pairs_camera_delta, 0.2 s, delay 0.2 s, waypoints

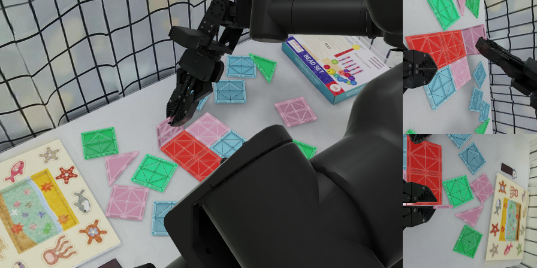R -61 -33 1074, -44 85 29, -72 -53 45, 7. L 53 65 1050, -37 -33 87, 91 -32 26, 0. Camera 872, 0 -64 -77

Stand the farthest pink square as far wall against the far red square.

R: position x=-2 y=-1 z=+1 rotation rx=+0.0 ry=+0.3 rz=+0.3 grip=+14 | L: position x=+0 y=+3 z=+0 rotation rx=-0.1 ry=+0.1 rz=-0.1
